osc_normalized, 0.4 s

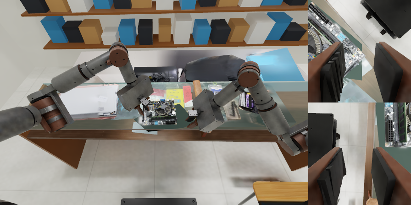R 483 -145 126, -1 46 -89, 100 3 1, 25. L 548 59 135, -23 -25 -94, -72 69 0, 25. Base. Head 0 51. Camera 155 -1 683, 62 2 -78, -1 -100 -3

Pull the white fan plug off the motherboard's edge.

[0.000, 0.000, 0.000, 0.000, 0.000, 0.000, 0.32, 0.000, 0.000, 0.000, 0.000, 0.000, 0.000, 0.30, 0.120, 0.012, 0.000, 0.000, 0.000]
